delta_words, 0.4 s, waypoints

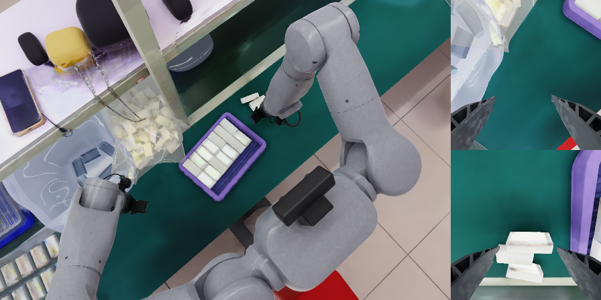R 144 1041 402, -15 97 21, -81 0 -59, 82. L -306 957 41, 0 100 0, 98 0 -19, 81. Camera 1089, 0 97 23, 100 0 0

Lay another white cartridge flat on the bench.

R left 5 down 17 away 3 tipaway 0 open 1 L right 0 tipaway 0 open 1
